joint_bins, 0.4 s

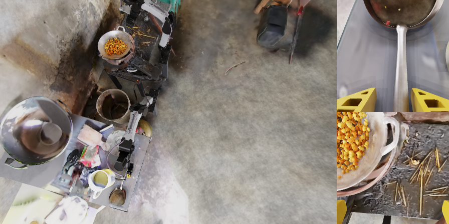R joints -12 78 97 -84 -5 -11, 277 -271 300, 43 0 -90, 1 -100 0, 94. L joints 89 128 128 -43 -3 -3, -8 833 233, -6 74 -67, 100 8 -1, 34. Camera -253 660 1458, 6 -24 -97, -97 -24 0

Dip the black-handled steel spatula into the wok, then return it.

128 128 128 128 128 128 255 128 127 127 129 128 128 90
